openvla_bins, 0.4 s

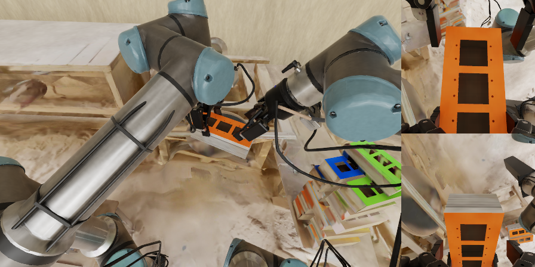R 111 -19 518, -50 38 78, -46 64 -61, 87. L 37 -22 573, 21 76 62, -46 63 -62, 82. Camera 896, 1 -68 -73

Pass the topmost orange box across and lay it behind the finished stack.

124 132 136 128 127 129 255 128 128 128 128 128 128 204
